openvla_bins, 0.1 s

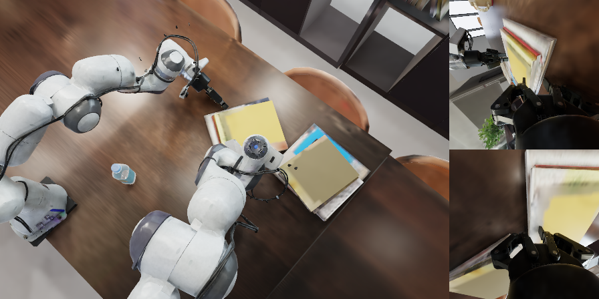R 131 17 1207, 12 8 99, -23 -97 10, 34. L 0 -181 1279, 71 67 22, -11 -20 97, 51. Camera 1198, 0 -31 -95

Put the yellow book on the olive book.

127 125 128 132 127 128 97 128 128 128 128 128 128 144
